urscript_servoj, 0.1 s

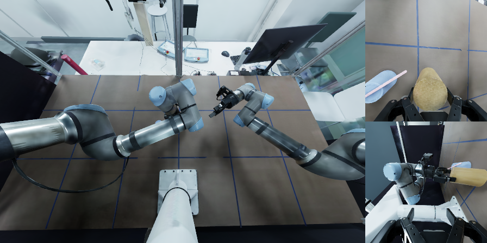R joints 52 -67 83 -98 217 -22, 433 -200 293, -56 83 2, 0 2 -100, 87. L joints -33 -164 -61 76 -241 107, 447 -16 158, 0 -29 -96, -2 -96 29, 83. Camera 191 -23 818, 35 -2 -94, -2 -100 1
servoj([0.9083, -1.1749, 1.4430, -1.7187, 3.7887, -0.3755]) # right
rq_move(0) # right
servoj([-0.5781, -2.8632, -1.0642, 1.3301, -4.2088, 1.8655]) # left
rq_move(12) # left

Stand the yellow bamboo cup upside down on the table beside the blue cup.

servoj([0.9157, -1.1881, 1.4430, -1.7005, 3.7911, -0.3664]) # right
servoj([-0.5285, -3.0695, -0.6809, 1.4071, -4.3275, 1.9477]) # left
rq_move(130) # left
